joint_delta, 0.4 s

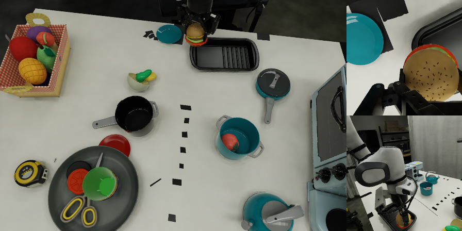R joints -8 6 -14 -154 5 161 2, 380 -159 93, 1 0 -100, 46 89 1, 68. Camera 969 -234 676, -43 0 -90, -1 100 0

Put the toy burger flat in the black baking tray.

R551556546526508521623460
